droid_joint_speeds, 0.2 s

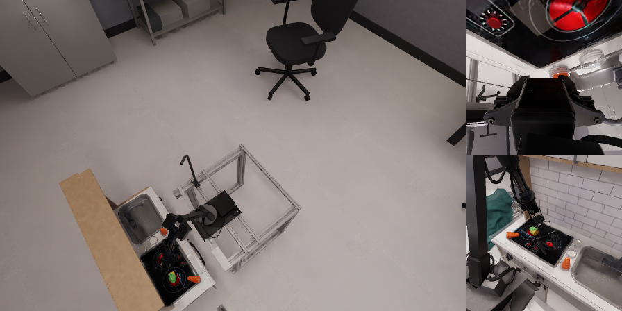R joints 17 27 34 -36 68 -11, 222 -22 55, -28 -66 -69, 84 -52 15, 42. Camera 106 360 1350, -29 -40 -87, -80 59 0

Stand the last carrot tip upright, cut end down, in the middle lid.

[0.08, -0.15, -0.19, 0.89, -0.07, 0.61, 0.24]
